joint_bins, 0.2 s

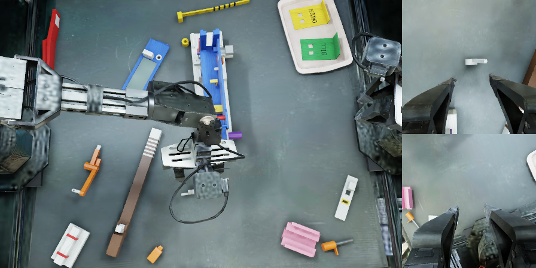R joints -2 -55 44 1 74 23, -2 -295 221, 0 43 -90, 91 -37 -18, 30. L joints -1 29 -5 -27 74 90, -94 23 60, -43 11 -89, -10 98 17, 42. Camera -199 8 874, 24 0 -97, -4 -100 -1

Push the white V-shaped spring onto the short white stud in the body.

128 128 128 128 128 128 127 126 130 129 128 126 130 177
